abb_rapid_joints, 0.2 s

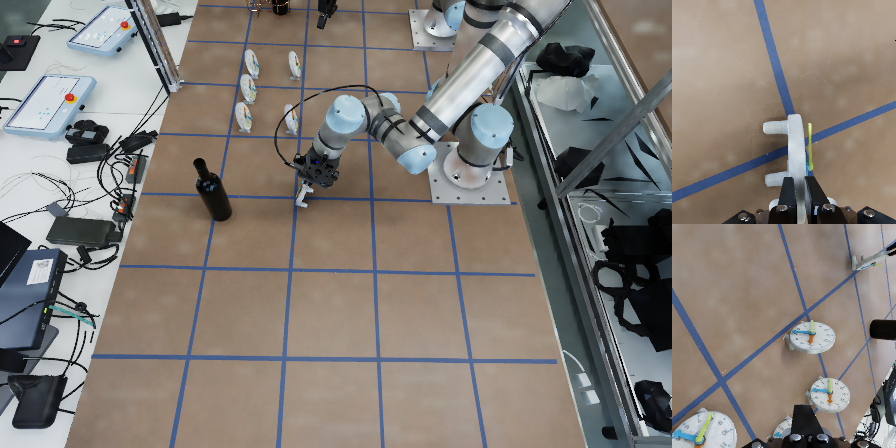R joints 93 -89 126 -154 -52 -142, 487 -41 228, 30 64 -70, 30 64 71, 0. L joints -55 -95 -127 -35 76 -42, 504 494 108, 30 -8 -95, 92 -24 31, 10. Camera 449 1126 1008, -3 -48 -88, -100 -2 4
T_ROB_R: MoveAbsJ [93.0,-88.6,125.9,-153.6,-52.0,-142.4], vmax, fine, tool0;
T_ROB_R: g_MoveTo 0.0;
T_ROB_L: MoveAbsJ [-54.8,-95.3,-127.1,-35.3,76.2,-42.0], vmax, fine, tool0;
T_ROB_L: g_MoveTo 9.9;

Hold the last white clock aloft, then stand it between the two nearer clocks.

T_ROB_R: g_MoveTo 0.1;
T_ROB_L: MoveAbsJ [-54.8,-93.0,-125.5,-39.3,76.2,-41.9], vmax, fine, tool0;
T_ROB_L: g_MoveTo 0.0;
